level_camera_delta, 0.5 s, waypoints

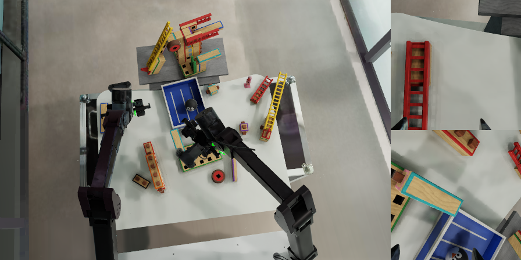R -18 1028 277, -51 84 19, -63 -51 58, 53. L -248 1085 411, -11 86 50, 98 2 19, 52. Camera 1200, 0 96 29, 100 0 0

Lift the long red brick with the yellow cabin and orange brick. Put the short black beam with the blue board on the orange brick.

R401514404549423436501 L384540507503512499501
